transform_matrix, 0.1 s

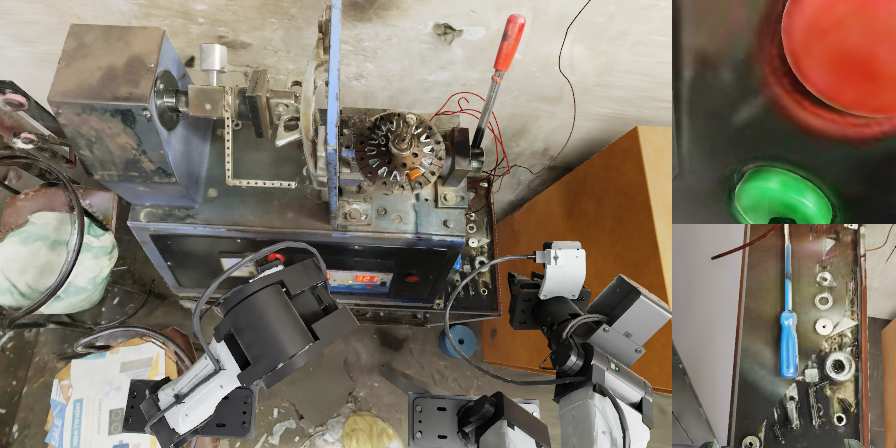R 227 -300 58, 63 4 -77, 6 -100 0, 35. L 231 124 -133, 69 29 -67, 43 -90 6, 0. Camera 117 -1 710, 28 1 -96, 5 -100 0
right matrix: 0.773 0.065 0.631 0.227 0.048 -0.998 0.044 -0.300 0.633 -0.003 -0.774 0.058; gripper: 0.035
left matrix: 0.582 0.434 0.688 0.231 0.333 -0.899 0.285 0.124 0.742 0.063 -0.667 -0.133; gripper: 0.000

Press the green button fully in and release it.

right matrix: 0.773 0.065 0.631 0.227 0.048 -0.998 0.044 -0.300 0.632 -0.004 -0.775 0.058
left matrix: 0.522 0.451 0.724 0.244 0.368 -0.885 0.286 0.118 0.770 0.117 -0.628 -0.126
